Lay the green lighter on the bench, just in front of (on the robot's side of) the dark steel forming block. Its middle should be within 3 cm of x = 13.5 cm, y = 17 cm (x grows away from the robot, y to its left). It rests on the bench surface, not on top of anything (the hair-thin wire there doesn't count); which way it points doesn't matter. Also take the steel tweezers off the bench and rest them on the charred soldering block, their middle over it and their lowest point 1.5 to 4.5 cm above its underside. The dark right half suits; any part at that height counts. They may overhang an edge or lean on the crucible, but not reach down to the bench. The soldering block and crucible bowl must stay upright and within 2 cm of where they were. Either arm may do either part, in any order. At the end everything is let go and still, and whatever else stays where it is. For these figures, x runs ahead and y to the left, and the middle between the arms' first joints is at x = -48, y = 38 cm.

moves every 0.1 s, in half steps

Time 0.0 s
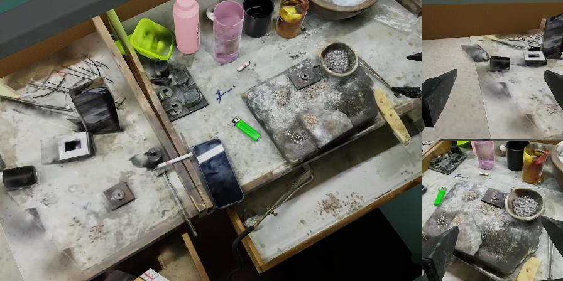C567 R599714376427555541547497588089e661676259 L402711269479529593597497523088e472719130

R504512506499502497500
R507522513497504496500
R515544523493510492489
R522558531489514490489
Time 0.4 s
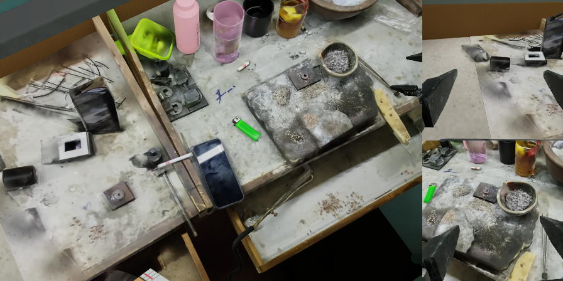C567 R601720380432559543552498586084e661675261 L402711269479529593597497523088e472719130

R516552526491510491491
R518554527491510491487
R521558530492512489489e499470529
R524564532490514488492e497466532
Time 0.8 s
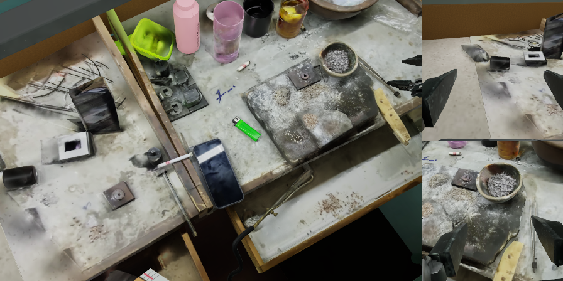C567 R605730386440566545559499581070e660671266 L402711269479529593597497523088e472719130

R516546517493508492500
R515548519493508492489
R521556529491512491490
R521564530490512488492
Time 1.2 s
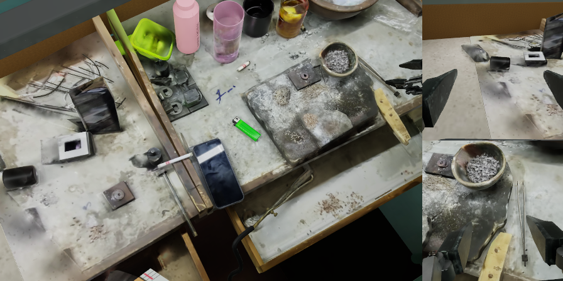C567 R608741391447571546565499576060e659667271 L402711269479529593597497523088e472719130

R516542521493508492500
R512536517495506493491
R515534519495508493492
R513534515495506493494
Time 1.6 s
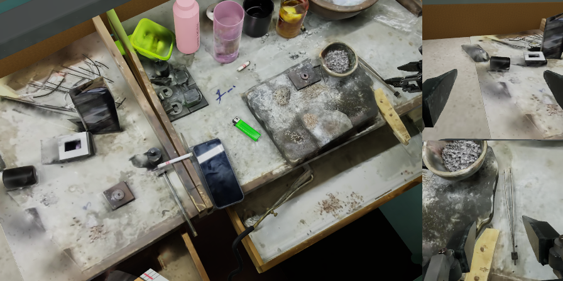C567 R611748395453576546569499573053e657664277 L402711269479529593597497523088e472719130

R511528514496506496500
R508524511496504496500e490478524
R509520509496504496500e492480521
R504512504
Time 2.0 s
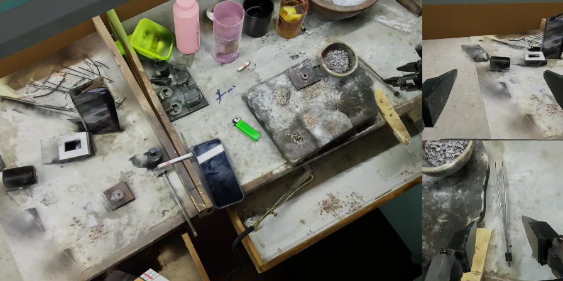C567 R612752397456578545571499570052e656661281 L402711269479529593597497523088e472719130

R504510504
R504512504499502497500
R508516506
R504516504497502496500
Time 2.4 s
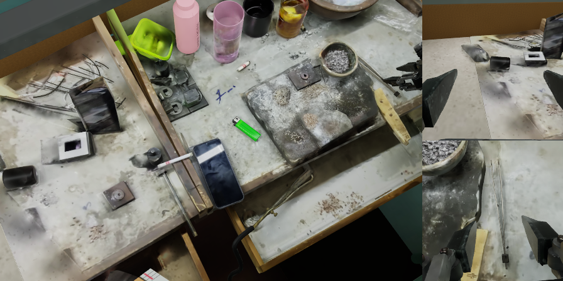C567 R613754399458579545572499569052e655660283 L402711269479529593597497523088e472719130

R506512505
R501506503
R502504501
hold
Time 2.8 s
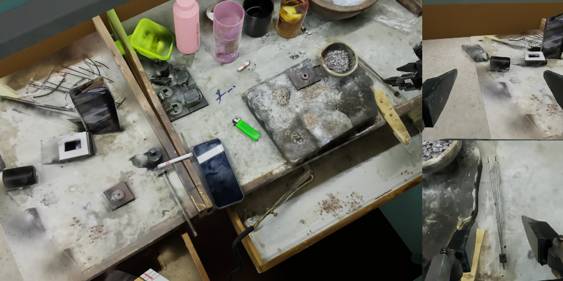C567 R614755399459579545572499569052e654659285 L402711269479529593597497523088e472719130

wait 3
R498504504500500500493
R495508506500500500493
R487516513500500500484
R482524518500500500487
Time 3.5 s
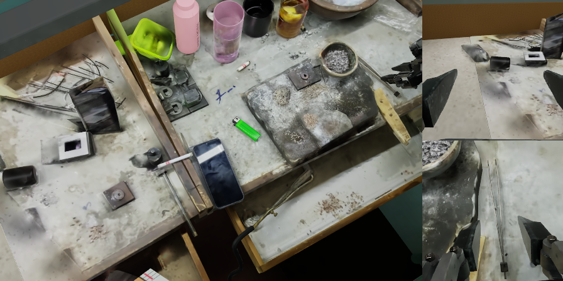C567 R611756402458579546573499569040e653658288 L402711269479529593597497523088e472719130

R483532521499500497482
R486536520499500497488
R489534513499500497489
R495534506497500496494
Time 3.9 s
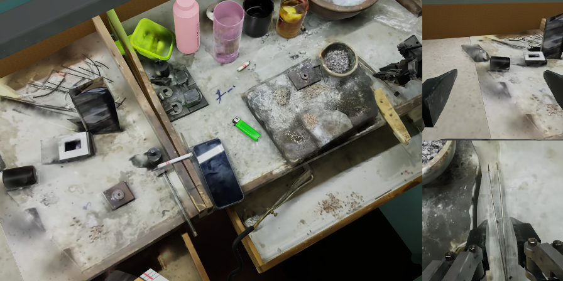C567 R608762405459579546573499568024e648655295 L402711269479529593597497523088e472719130

R499524502
R502516501
R502508501500500500477
R500504500500500500478
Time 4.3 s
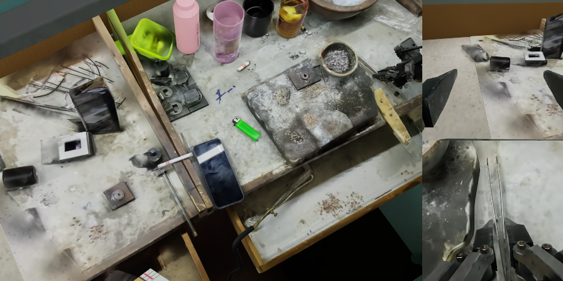C567 R608765406459579545573498569012e646654297 L402711269479529593597497523088e472719130

R500502500500500500486
R500500500500500500491
R500500500500500500491
R501500498500500500491
R499488497
R499474497
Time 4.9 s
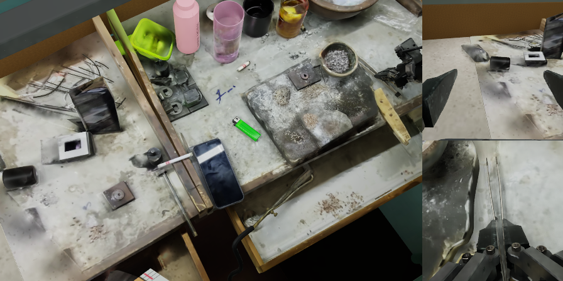C567 R609764405460580545573498568009e648655295 L402711269479529593597497523088e472719130

R493450496501506503491
R484432496501510503491
R479436496503510504491
R476448499504508504491
